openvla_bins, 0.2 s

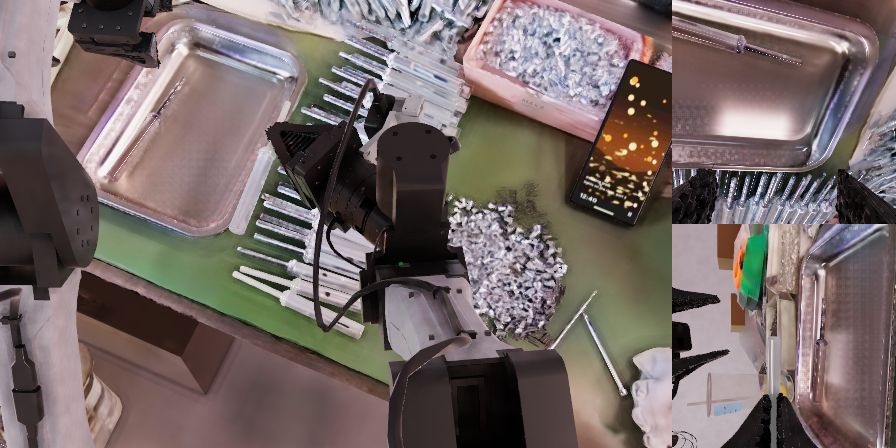R -53 -86 799, -68 -53 51, 25 48 84, 5. L -178 -186 807, 18 28 94, 17 -95 25, 59. Camera 813, 0 -41 -91

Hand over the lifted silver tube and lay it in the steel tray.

128 128 128 128 128 128 0 138 143 124 133 148 173 162
